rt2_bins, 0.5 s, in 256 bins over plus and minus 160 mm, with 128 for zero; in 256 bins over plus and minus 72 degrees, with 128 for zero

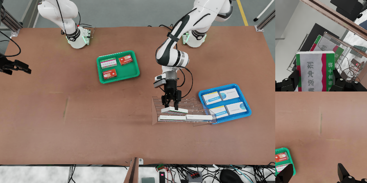R 533 -553 452, -8 1 -100, 4 -100 -1, 89. L 691 204 302, 100 -3 0, -2 -51 -86, 66. Camera 848 28 1052, -34 -1 -94, 0 100 -1

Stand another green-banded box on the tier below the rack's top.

0 128 128 128 128 128 128 0 127 128 118 128 128 128 183
